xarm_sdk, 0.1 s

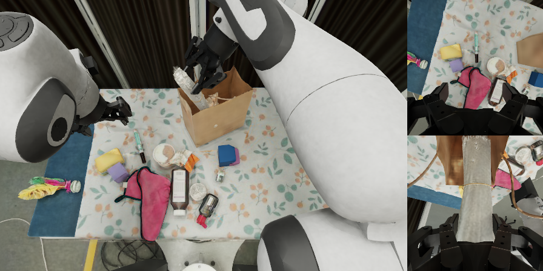R 565 33 361, -34 56 -75, -86 -51 1, 48. L 430 227 358, 10 4 -99, 38 -93 0, 80. Camera 192 -31 887, 39 4 -92, 5 -100 -2
right.set_servo_cartesian([565.1, 33.0, 361.4, 179.3, 41.2, -59.9])
right.set_gripper_position(478)
left.set_servo_cartesian([429.9, 226.7, 357.6, -180.0, -6.1, 22.1])
left.set_gripper_position(796)

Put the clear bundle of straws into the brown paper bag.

right.set_servo_cartesian([559.0, 32.6, 331.0, 179.9, 41.0, -60.1])
right.set_gripper_position(379)
left.set_servo_cartesian([430.4, 226.5, 357.6, -180.0, -6.1, 22.2])
left.set_gripper_position(798)
